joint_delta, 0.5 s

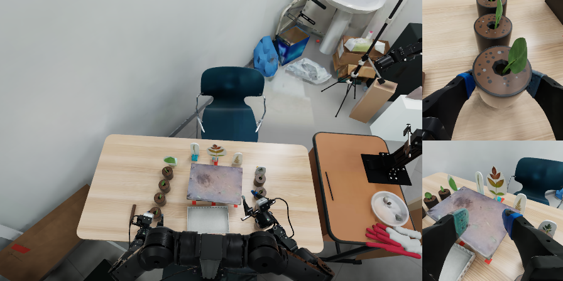R joints -33 62 -15 111 42 0 26, 263 -154 252, 85 51 -13, 52 -86 0, 40. L joints 22 -41 23 61 -35 -8 -35, 215 268 50, 88 -18 -43, -20 -98 0, 58. Camera -124 15 1309, 52 0 -85, 4 -100 2

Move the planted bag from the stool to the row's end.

R500500500500500500500501 L452531518416523477457524
